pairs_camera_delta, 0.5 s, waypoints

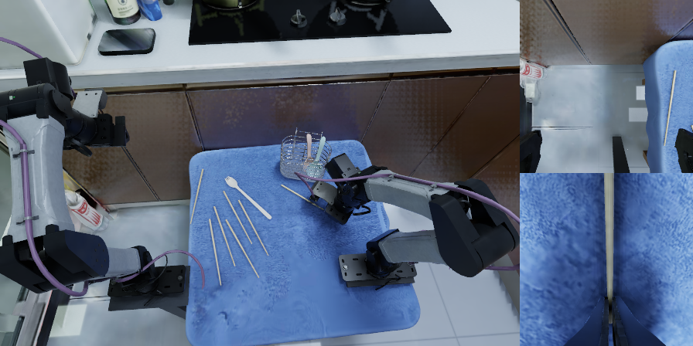R 223 123 892, -10 43 90, 57 -71 41, 2. L -367 -82 697, -3 9 100, 100 -7 3, 90. Camera 840, -1 -53 -85

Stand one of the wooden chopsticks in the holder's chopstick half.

R: position x=-32 y=-100 z=-98 rotation rx=+10.1 ry=+3.6 rz=-31.1 grip=-2 | L: position x=+0 y=+0 z=+0
